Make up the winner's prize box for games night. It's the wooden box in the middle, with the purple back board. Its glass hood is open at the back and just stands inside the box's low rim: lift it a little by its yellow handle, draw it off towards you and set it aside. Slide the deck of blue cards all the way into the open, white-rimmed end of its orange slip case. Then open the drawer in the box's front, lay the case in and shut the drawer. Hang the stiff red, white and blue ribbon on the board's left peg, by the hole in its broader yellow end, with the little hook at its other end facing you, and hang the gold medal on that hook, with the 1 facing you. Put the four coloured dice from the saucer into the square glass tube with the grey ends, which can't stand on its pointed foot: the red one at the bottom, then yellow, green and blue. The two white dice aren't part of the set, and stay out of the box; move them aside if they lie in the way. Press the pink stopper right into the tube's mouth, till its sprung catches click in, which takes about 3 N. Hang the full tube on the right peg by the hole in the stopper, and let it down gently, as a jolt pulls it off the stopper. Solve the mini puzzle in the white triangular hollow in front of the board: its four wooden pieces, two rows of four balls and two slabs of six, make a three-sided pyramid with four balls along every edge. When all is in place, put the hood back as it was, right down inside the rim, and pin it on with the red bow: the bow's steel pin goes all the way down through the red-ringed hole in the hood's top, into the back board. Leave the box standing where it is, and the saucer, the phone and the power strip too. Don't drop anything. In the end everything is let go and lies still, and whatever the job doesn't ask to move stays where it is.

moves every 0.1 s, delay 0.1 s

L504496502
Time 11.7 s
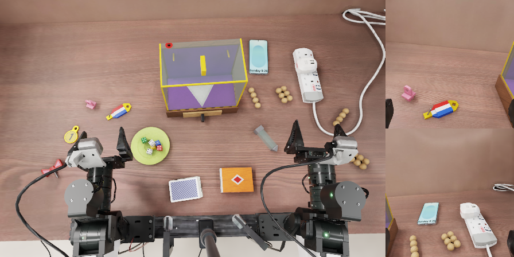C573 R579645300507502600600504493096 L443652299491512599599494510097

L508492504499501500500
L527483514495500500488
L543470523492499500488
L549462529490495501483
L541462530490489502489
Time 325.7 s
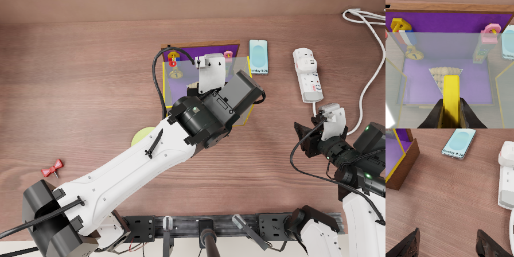C573 R579661306475558577595501531044 L512637323498566575600498504012

L493486507505497504490
L493486507505497504490
L492488507505497504490
L492491505504497503490
L493496503502497503490
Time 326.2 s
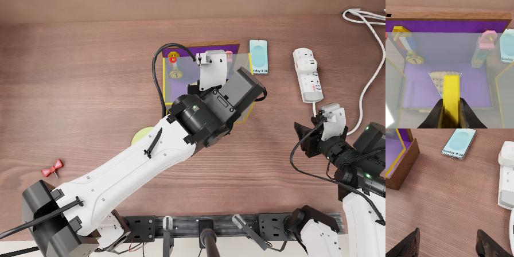C573 R579661306475558577595501531044 L512634324497564577600499505012

L496498501
hold
hold
hold
hold
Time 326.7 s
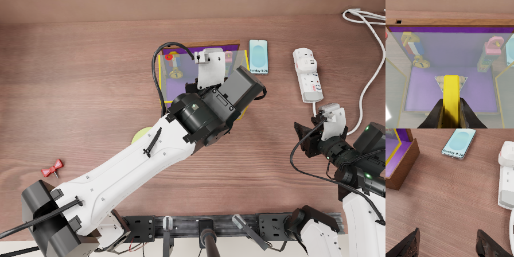C573 R579661306475558577595501531044 L510634325494563578600502507012

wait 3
L501501502
L500502505
L499504511
L499505515
L500504512
L501504510
L502503509499503499490
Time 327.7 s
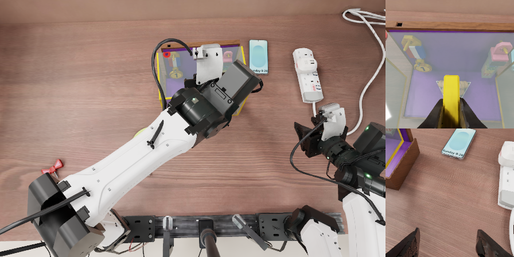C573 R579661306475558577595501531044 L509636329491562578600503509012

L502503510499503499490
L502503507499503499490
L503502507499503499490
L504502507499503499490
L504503508499503499490
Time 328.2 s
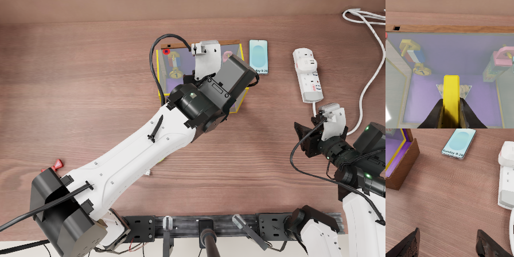C573 R579661306475558577595501531044 L508637332492563577600502509012

L503503509
L503501506
L503499504
L504498502
L505498502
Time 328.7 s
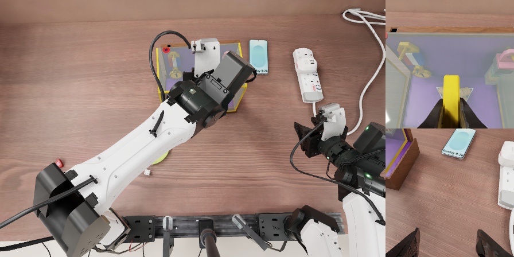C573 R579661306475558577595501531044 L508638334492563577600503508012

L505498502
L504498502
L503499501
hold
hold
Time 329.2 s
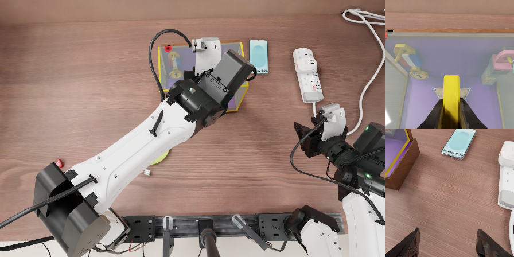C573 R579661306475558577595501531044 L509638335494563577600502507012

hold
hold
hold
hold
L500499500
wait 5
L500499503
L499499505
L499499507
L499502508
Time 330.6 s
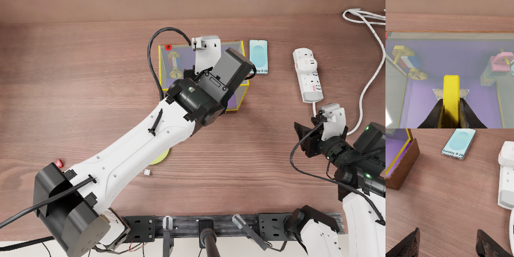C573 R579661306475558577595501531044 L509637336494563577600501507012

L501503506
L501504504
L501503502
L501503501
L501503501
L501503501
L501503501
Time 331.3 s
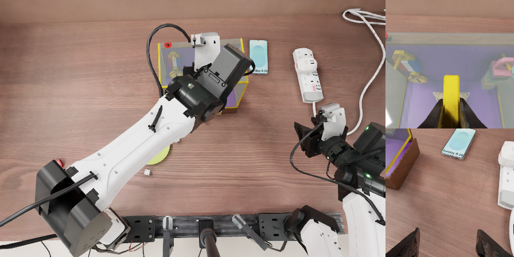C573 R579661306475558577595501531044 L509637337494563577600501506012

hold
hold
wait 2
L499500504
L499501507
L498505506
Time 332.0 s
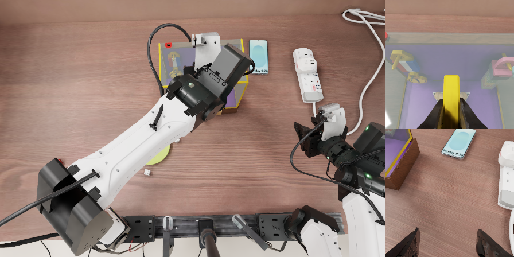C573 R579661306475558577595501531044 L509638338494563577600501506012

L498509503499500501490
L498511499
L497515497497500502490
L496516497496500503490
L498513497497500502490
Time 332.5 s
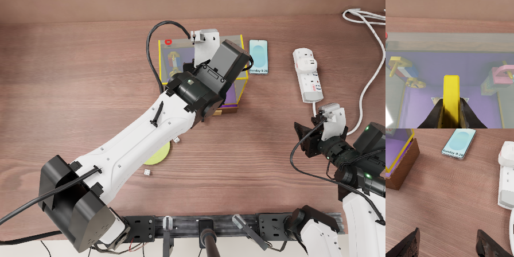C573 R579661306475558577595501531044 L509638340495563578600500507012

L501509497499501500490
L501507496
L500507496
L500509494
L500509494
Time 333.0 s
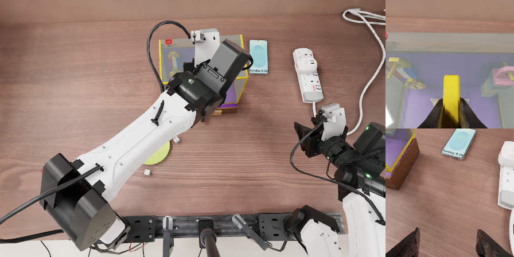C573 R579661306475558577595501531044 L509638341495562578600500507012

L500509494
L500509494
L499508495
L499506495
L499506495
L498506496
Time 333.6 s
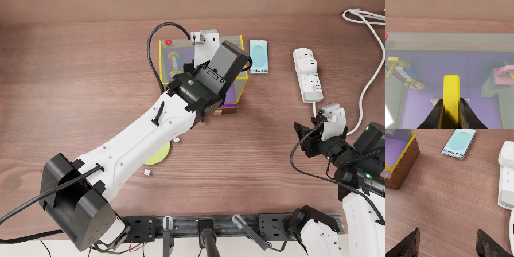C573 R579661306475558577595501531044 L509639341495562578600500507012

L498505497
L499504497
L500504497
L500504498
L500504498
L500504498
L499504498
L500504498
L500503498
L500503498
L500503499
L500503499
L500503499
L500503499
L500503499
L500502499
L500502499
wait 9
L501498500499501502490
L501494500
L502496500
L502499500
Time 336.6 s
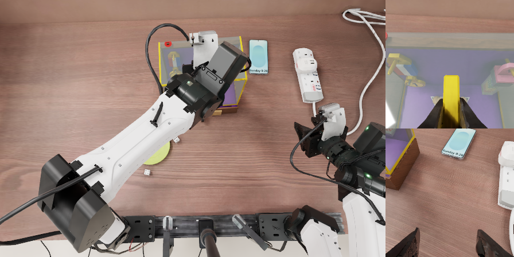C573 R579661306475558577595501531044 L509639340495563577600500507012

L502502501
L501503501
L501504500
L500504500
L501504500
L501504500
L501504500
L501504500
L501504500
L500504500
L500504500
L500504500
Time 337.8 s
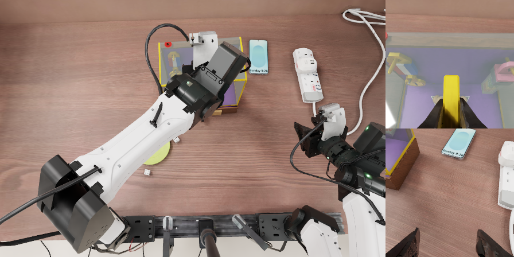C573 R579661306475558577595501531044 L509639340495563577600499506012

L500503500
L500503500
L501503500
L502496502
L503488505501500502490
L503490505
L502493503501500501490
L501494503
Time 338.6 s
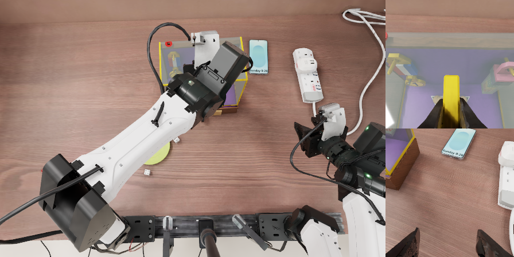C573 R579661306475558577595501531044 L509639340495563577600501507012

L501497503
L501500502
L500504501
L500504501
L500504501
L500504501
L500504501
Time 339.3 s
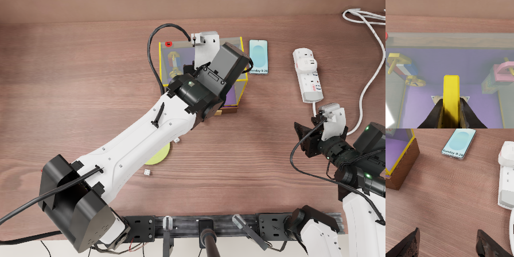C573 R579661306475558577595501531044 L509639340494563578600501507012

L500504501
L500504501
L500504501
L500504501
L500504501
L500504501
L500504501
L500504501
L500504501
L496497506499499501490
L492490510500498501490
L495492509
L498494507501499500490
L500496505501500501490
L500499503
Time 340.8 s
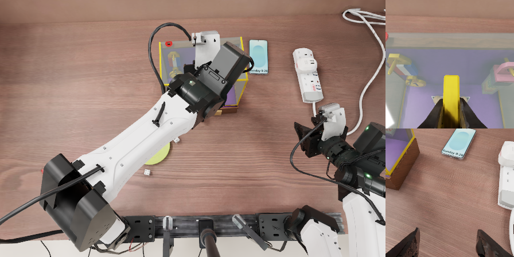C573 R579661306475558577595501531044 L509639340494563578600501507012

L501500502500500502490
L500503501
L500504501
L500505501
L500505501
L500505501
L500505501
L500505501
L500505501
L500505501
L500505501
L500505501
L500505501
L500505501
L500505501
L500505501
L496498505500499501490
L492490510500497501490
L495493507
L498494506501499500490
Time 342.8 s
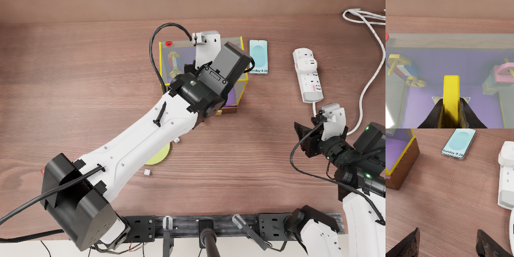C573 R579661306475558577595501531044 L509640340493563577600504507012

L499493504
L499496502501499499490
L500498501
L500500501
L500502500
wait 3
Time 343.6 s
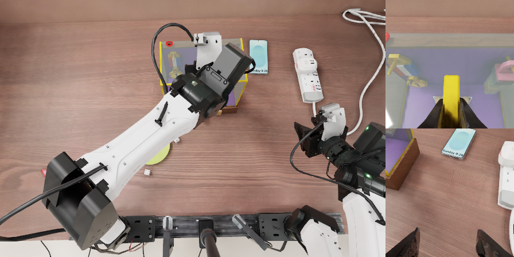C573 R579661306475558577595501531044 L509640340493563578600504506012

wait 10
L500502500500499499528
L499502500500499499528
L501498501500499496520
L504498501500499493500
L505498501499499492500
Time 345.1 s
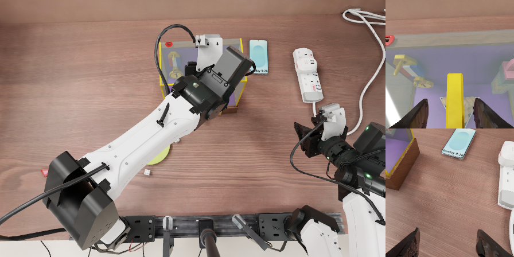C573 R579661306475558577595501531044 L508641340489561578599510506039

L504498501500498493500
L503498501500499494500
L502497501500500495500
L501497501
L500497501
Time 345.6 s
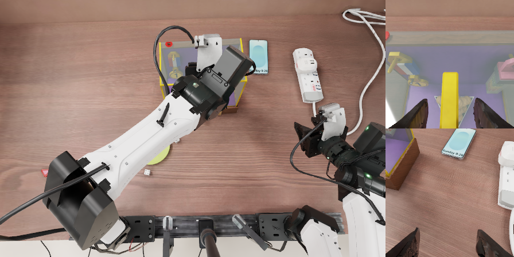C573 R579661306475558577595501531044 L509641340492562578600505507039

L499497501
L499497501
L499497500
L499497500
L499497500
L500497500
L499497500
L499497500
L499497500
L499479498503500498500
L498461495506499496500
L497450488506499496500
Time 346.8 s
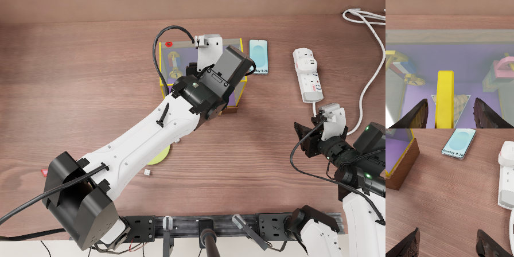C573 R579661306475558577595501531044 L510641339494564577600504505039

L497439484507498495500
L489450471507498496500
L481466460506497497500
L467482451504496499500
L459492447503494500500
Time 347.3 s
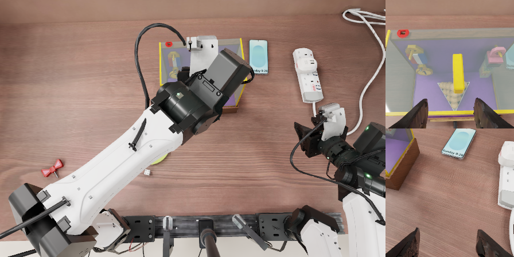C573 R579661306475558577595501531044 L504629324497565576600502502039

L448500454500491498500
L439504462497489495500
L432513472491487493511
L429522477485486491511
L431529479482487490512
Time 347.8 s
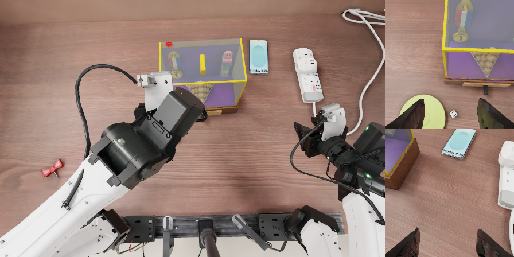C573 R579661306475558577595501531044 L478635307492574567599499513049

L435532478480490489507
L438532477479493489510
L440532477478495489507
L441531482478497490510
L441531488478498490508
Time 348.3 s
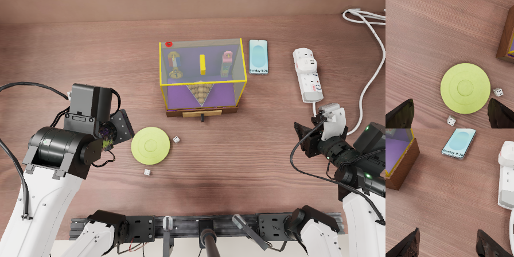C573 R579661306475558577595501531044 L447648298492592538592492537066

L439533488477499490511
L435531486479500489507
L431525487482499491510
L426523487482499493507
L424525485481499494506
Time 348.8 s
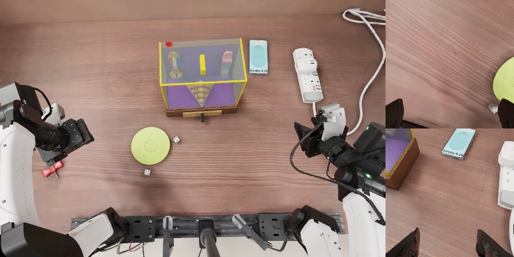C573 R579661306475558577595501531044 L421663290506600505586492551081

L422527483480498494500
L428529479479498495500
L433531477479498496500
L451537483484501499500
L465542491489503502500
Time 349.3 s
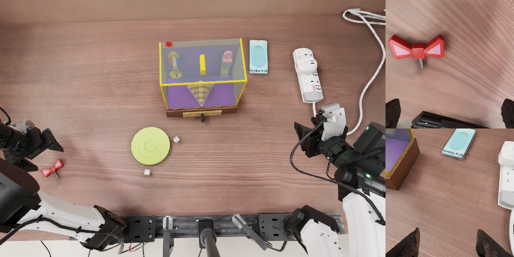C573 R579661306475558577595501531044 L394680282524595479579494561085

L479528495493504504500
L486512496495503504500
L489501496496502504500
L490501497496502504500
L489501498497501504500
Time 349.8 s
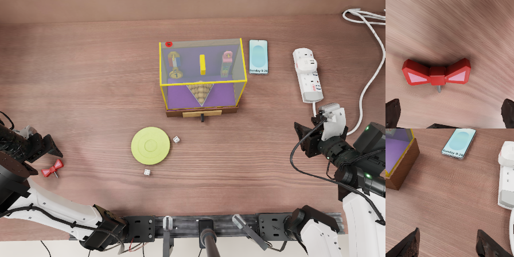C573 R579661306475558577595501531044 L392686282524594475581495559085

L489501498497501505500
L491500499497501504500
L493500499498501503500
L496500500
hold
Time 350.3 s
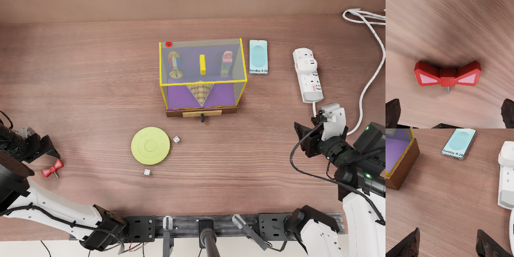C573 R579661306475558577595501531044 L389686281520594472582500558085

hold
hold
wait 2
L504506497499499498500
L508511493498499497500
L509511493498499497500
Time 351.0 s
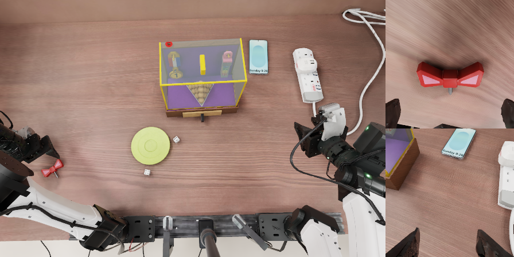C573 R579661306475558577595501531044 L388687281519594472582500557085

L509513493498499497500
L507514494
L507515494498499498500
L507513493
L506511494498499498500
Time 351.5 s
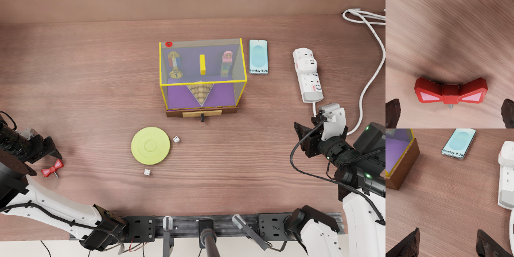C573 R579661306475558577595501531044 L388691282519594472582501558085

L505510495499499499500
L505511495
L505510495
L507508493498499498500
L507505493
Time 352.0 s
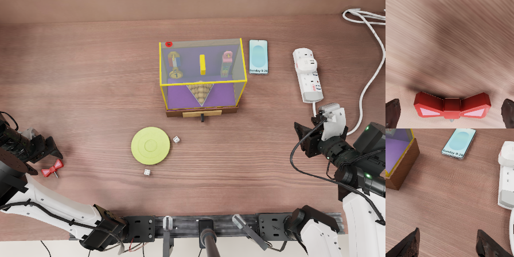C573 R579661306475558577595501531044 L387694282518595473582501558085

L507503493
L507502493
L507502493498499498500
L505501494
L503500497
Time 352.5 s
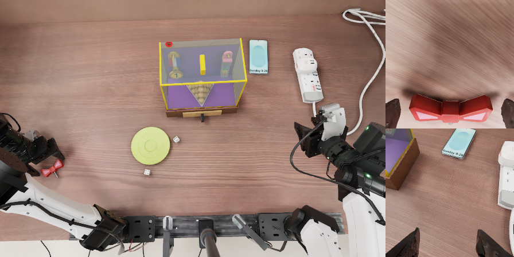C573 R579661306475558577595501531044 L388695281519594472581501558085

L501499498
hold
hold
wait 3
L500499501500501500469
L500499500500501500469
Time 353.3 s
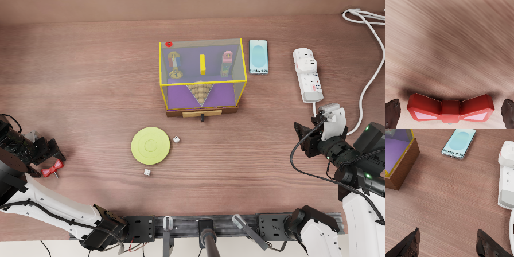C573 R579661306475558577595501531044 L389695281519594472581501558069

L499499501501500500486
L499499501501500500492
L499499501500500500492
L500499501500500500492
L494486506503501503490
L488472510505501506490
L495458515508502507490
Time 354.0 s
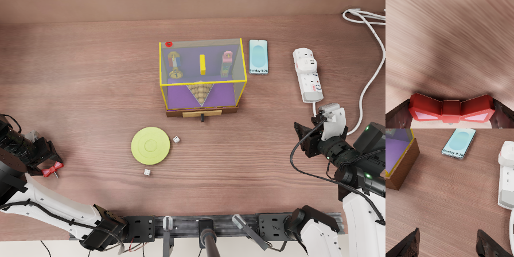C573 R579661306475558577595501531044 L389694281519594472581501559063

L502449521510504507490
L525448524518507507490
L544452529525509507490
L559451530529511506490
L562450532531511505490
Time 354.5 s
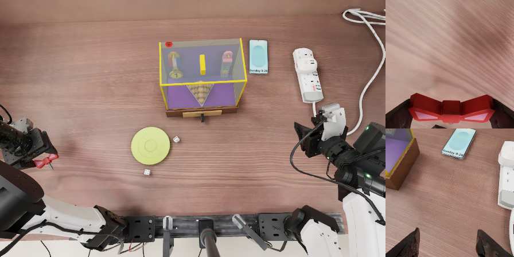C573 R579661306475558577595501531044 L396675286506599489585501553063

L561451534531510505490
L561451533531509504490
L560451531531509504490
L559451529530508504490
L559451527531508504490
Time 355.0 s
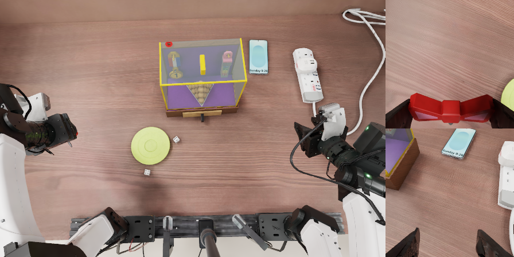C573 R579661306475558577595501531044 L421651300492592538594494534063

L558451526531508504490
L558454525532508505490
L556458526532507506490
L555470526531506507490
L553479526529504508490
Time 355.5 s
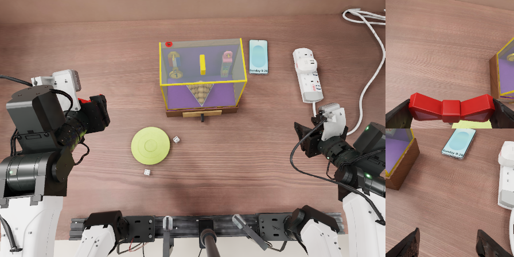C573 R579661306475558577595501531044 L448628314498557582599490509063

L555496530522502509490
L556507534515500510490
L556500537509497508490
L557489537506495505490
L549478536506494502490
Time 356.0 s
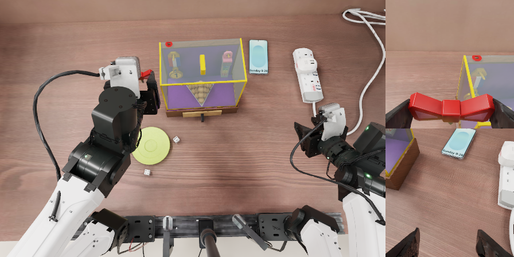C573 R579661306475558577595501531044 L476627328502536593600499498063

L543471537507494499490
L523488535504494499490
L510502535502495499490
L501513533500496501490
L498517532499497501490
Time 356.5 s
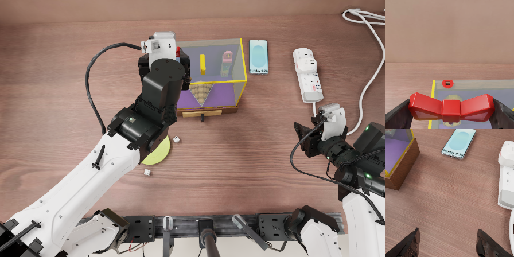C573 R579661306475558577595501531044 L487626342497533595600500503063

L499510523
L502500513
L506491508
L506490507502502499490
L506490507
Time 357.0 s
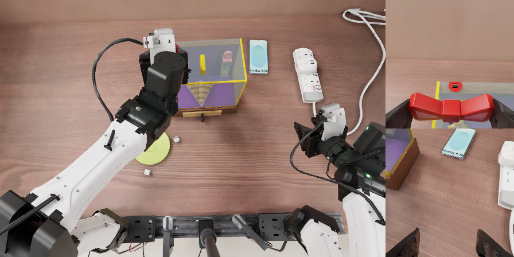C573 R579661306475558577595501531044 L485630346494535594600501506063

L506491506
L505494505
L503500503
L502501502
hold
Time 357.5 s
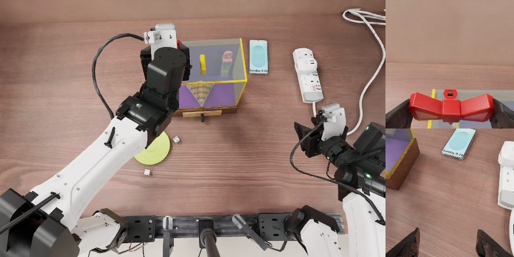C573 R579661306475558577595501531044 L487629347496533594600500505063

hold
hold
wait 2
L499500503
L499500507
L498501515499499500490
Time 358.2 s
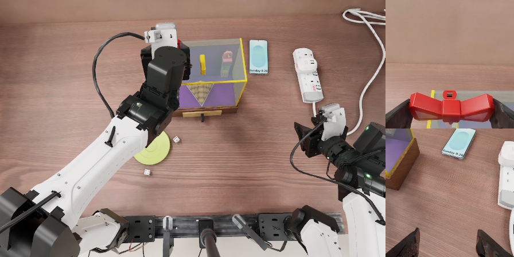C573 R579661306475558577595501531044 L487628348495533594600500505063

L498503519
L498504517498500501490
L499504514
L501502512499500501490
L501502510
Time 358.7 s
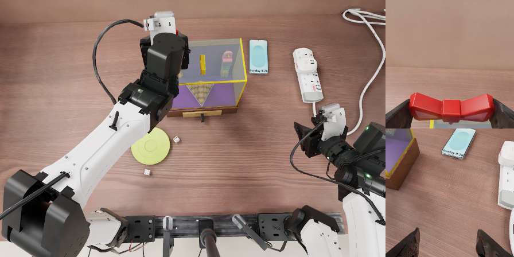C573 R579661306475558577595501531044 L486628355494533594600500506063

L500503509500500500490
L500503506
L500505503
L501507501
L500510501
